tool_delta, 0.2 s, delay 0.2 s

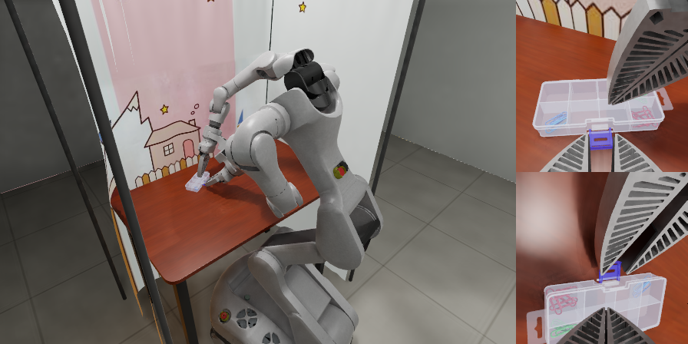R -281 884 1270, -31 86 -40, -22 -47 -85, 0. L -236 903 1233, -70 64 30, 39 0 92, 21. Base. Camera 923, 0 56 83, 100 0 0

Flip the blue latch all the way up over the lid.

R502498501500500500500 L512500496500500500497
